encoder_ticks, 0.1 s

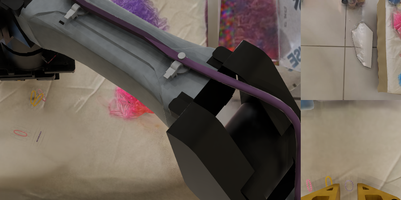R joints 50 137 114 -67 0 47, 296 43 12, 0 -1 -100, 5 -100 1, 11. L joints 12 76 98 -84 5 12, 270 352 306, 48 1 -88, -1 -100 -2, 93. Camera 54 2 790, 25 -13 -96, -1 -99 13
2616,3610,3346,1287,2050,2582,11,2186,2912,3164,1093,2109,2180,93

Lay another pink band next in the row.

2625,3547,3380,1224,2050,2514,11,2186,2912,3164,1093,2109,2180,93
